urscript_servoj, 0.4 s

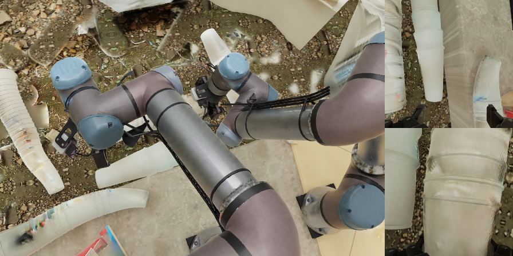R joints -53 -124 -122 -20 96 124, 472 37 76, -1 12 -99, 100 8 -1, 77. L joints 102 -81 110 -97 -88 -73, 364 412 289, -37 -3 -93, -93 9 37, 87. Camera 157 393 1251, 20 -24 -95, -33 -93 16
servoj([-0.9214, -2.1686, -2.1297, -0.3441, 1.6814, 2.1611]) # right
rq_move(32) # right
servoj([1.7773, -1.4176, 1.9284, -1.6980, -1.5338, -1.2767]) # left
rq_move(1) # left

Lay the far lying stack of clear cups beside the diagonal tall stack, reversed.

servoj([-0.8970, -2.2547, -2.1644, -0.2290, 1.6756, 2.1764]) # right
rq_move(148) # right
